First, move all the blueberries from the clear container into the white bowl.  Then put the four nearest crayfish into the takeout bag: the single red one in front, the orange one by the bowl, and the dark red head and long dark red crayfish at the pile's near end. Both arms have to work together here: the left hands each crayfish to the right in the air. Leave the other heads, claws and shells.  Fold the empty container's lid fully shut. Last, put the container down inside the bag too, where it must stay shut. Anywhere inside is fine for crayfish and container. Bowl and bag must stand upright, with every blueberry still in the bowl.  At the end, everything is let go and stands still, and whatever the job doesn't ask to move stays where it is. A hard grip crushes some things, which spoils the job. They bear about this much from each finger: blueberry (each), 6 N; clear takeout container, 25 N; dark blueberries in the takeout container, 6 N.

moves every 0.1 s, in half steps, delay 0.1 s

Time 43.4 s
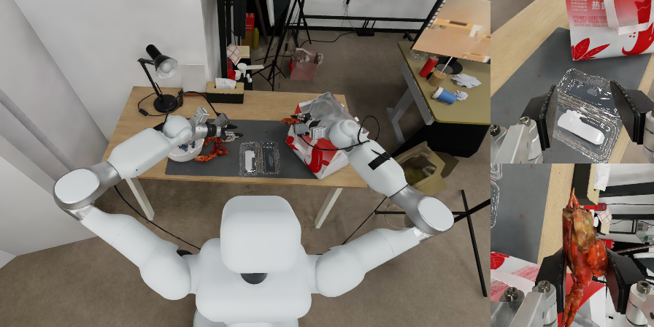C556 R558709454459554574489417555031e641682327 L498713436569556546552505415044e390660331

R606440518457542517490 L400582517508514506500
R597464517456546511490 L400590520504514508500e480550501
R591474518458548508490 L402594521502512508500e486550507
R582508514457546503490 L408592522503512507500
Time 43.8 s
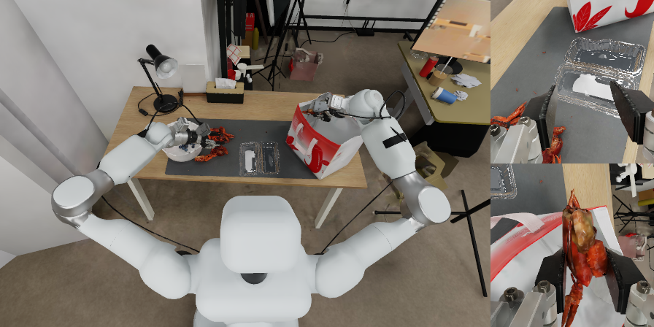C556 R577701457473571565514436576031e637677332 L481727438571557541542512410044e385668329

R581532511457546500490 L411594522504512508500
R574574501455540496490 L408600522503512509500
R572600493455532491490 L411602522501512510500
R563624485458522486490 L411602522499510512500e511548537
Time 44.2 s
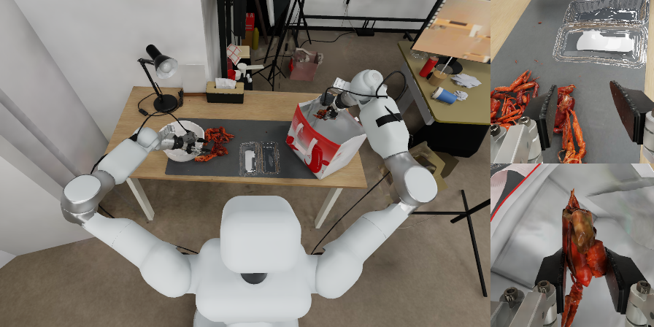C556 R594711457492591540541466585031e626668343 L462748442572560535530518406044e385676334

R554632481464514485490e460500541 L411602522501510513500e515554539
R543638476468508486490e467508535 L423588521502508508500
R544636474471504483490 L432580519502508508500
R533636472473498487490 L452556514500506507500
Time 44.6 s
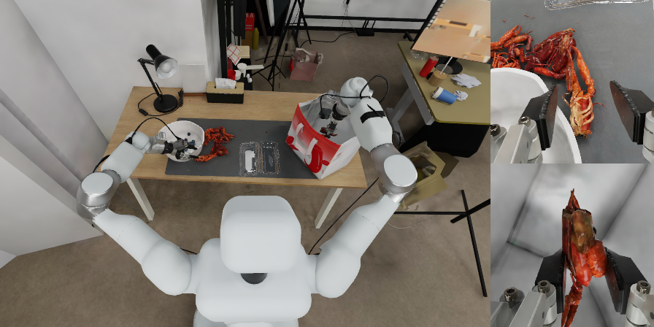C556 R604737453504598517546483587031e618669352 L446767446570565529521521404044e388685341

R526636472475496488490 L466538511
R523610477481496489490 L483518503
R514586483487496491490e474516524 L494504501
R511562491492496494490e479504517
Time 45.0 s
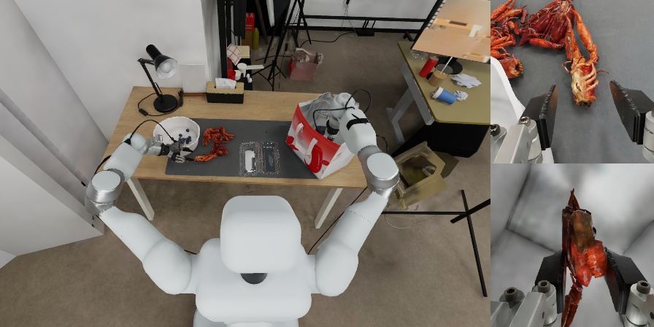C556 R608762448511599502543494590031e614676358 L440774447569567528519521404044e391688345

R516550491494496494490
R512546496
R508548496
R505542496e489506509
